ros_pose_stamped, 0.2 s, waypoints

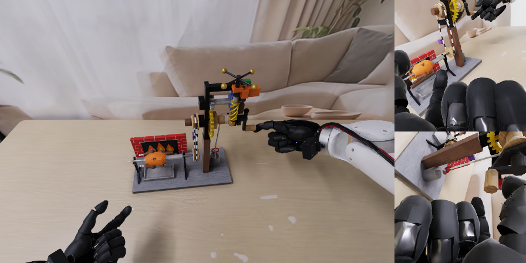R 571 -185 206, 23 95 22, -55 -6 83, 33, tips -16 -128 203, 4 -172 206, -4 -123 119, -5 -129 104, 21 -117 97. L 352 168 183, 92 -20 34, 16 -59 -79, 43, tips -25 131 205, -2 178 197, -4 127 108, 4 136 94, 15 128 80. Camera 161 -10 622, 70 1 -72, 0 -100 -1
right_pose: {position: {x: 0.5709, y: -0.1854, z: 0.2062}, orientation: {x: -0.097, y: 0.617, z: 0.723, w: 0.297}}
right_gripper: {position: 0.0333}
right_thumb: {thumb_x: -0.0157, thumb_y: -0.1278, thumb_z: 0.2027}
right_index: {index_x: 0.0038, index_y: -0.1721, index_z: 0.2055}
right_middle: {middle_x: -0.0038, middle_y: -0.1235, middle_z: 0.1195}
right_ring: {ring_x: -0.0046, ring_y: -0.1285, ring_z: 0.1038}
right_little: {little_x: 0.0207, little_y: -0.1174, little_z: 0.0966}
left_pose: {position: {x: 0.3520, y: 0.1680, z: 0.1833}, orientation: {x: -0.474, y: 0.328, z: -0.756, w: 0.309}}
left_gripper: {position: 0.0426}
left_thumb: {thumb_x: -0.0249, thumb_y: 0.1312, thumb_z: 0.2051}
left_index: {index_x: -0.0019, index_y: 0.1775, index_z: 0.1974}
left_middle: {middle_x: -0.0039, middle_y: 0.1273, middle_z: 0.1075}
left_ring: {ring_x: 0.0044, ring_y: 0.1359, ring_z: 0.0940}
left_little: {little_x: 0.0148, little_y: 0.1279, little_z: 0.0802}

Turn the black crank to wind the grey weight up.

right_pose: {position: {x: 0.5729, y: -0.1784, z: 0.2090}, orientation: {x: -0.097, y: 0.616, z: 0.723, w: 0.297}}
right_gripper: {position: 0.0327}
right_thumb: {thumb_x: -0.0156, thumb_y: -0.1276, thumb_z: 0.2027}
right_ring: {ring_x: -0.0048, ring_y: -0.1287, ring_z: 0.1038}
right_little: {little_x: 0.0205, little_y: -0.1175, little_z: 0.0965}
left_pose: {position: {x: 0.3520, y: 0.1679, z: 0.1833}, orientation: {x: -0.474, y: 0.328, z: -0.756, w: 0.309}}
left_gripper: {position: 0.0453}
left_thumb: {thumb_x: -0.0242, thumb_y: 0.1314, thumb_z: 0.2051}
left_index: {index_x: -0.0016, index_y: 0.1771, index_z: 0.1971}
